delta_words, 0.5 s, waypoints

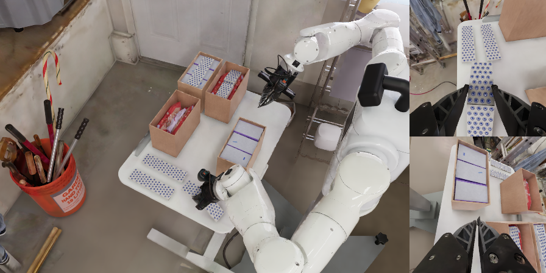R 205 1024 857, -48 84 -25, -84 -36 41, 0. L -15 1140 561, -47 83 31, 57 3 82, 46. Camera 1211, 0 82 57, 100 0 0

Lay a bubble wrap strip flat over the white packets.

R right 0 tipaway 0 L right 20 up 91 away 6 tipaway 1 cw 31 close 12
